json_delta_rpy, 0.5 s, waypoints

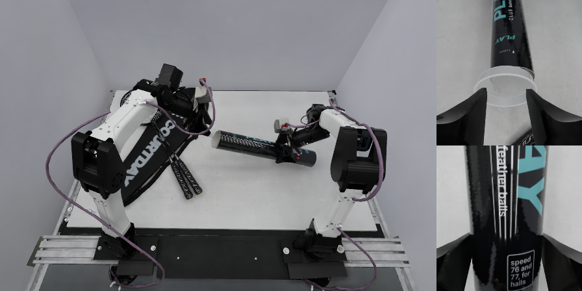R 333 -221 92, 1 80 -60, 100 1 2, 68. L 348 36 231, -4 -88 -48, -100 2 5, 47. Camera -163 -7 854, 57 1 -82, 1 -100 -1

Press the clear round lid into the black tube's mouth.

{"right": {"position": {"x": -0.5, "y": 0.0, "z": -0.3}, "rotation": {"roll": 0.0, "pitch": 0.1, "yaw": 0.0}, "grip": 0.46}, "left": {"position": {"x": -0.8, "y": -0.6, "z": 0.7}, "rotation": {"roll": -0.5, "pitch": 0.4, "yaw": -0.2}, "grip": 0.70}}
